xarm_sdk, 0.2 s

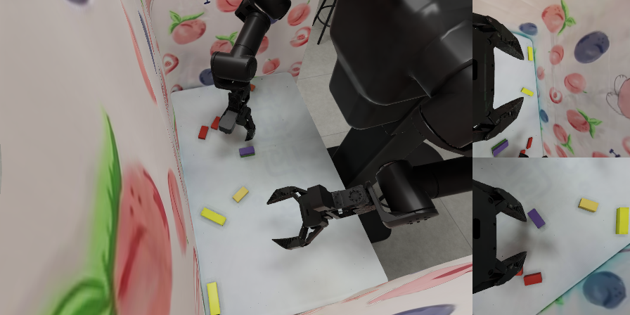R 256 -192 55, 7 6 -100, 79 -61 2, 81. L 278 215 242, 82 -15 -56, -16 -99 3, 95. Camera 400 387 972, -12 -47 -88, -97 24 0
right.set_servo_cartesian([256.0, -192.0, 55.4, 179.0, -5.2, 52.2])
right.set_gripper_position(729)
left.set_servo_cartesian([277.9, 214.8, 242.3, 176.8, -56.2, -6.2])
left.set_gripper_position(850)

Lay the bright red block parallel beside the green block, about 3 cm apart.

right.set_servo_cartesian([263.5, -215.3, 50.5, 180.2, -4.2, 33.1])
right.set_gripper_position(740)
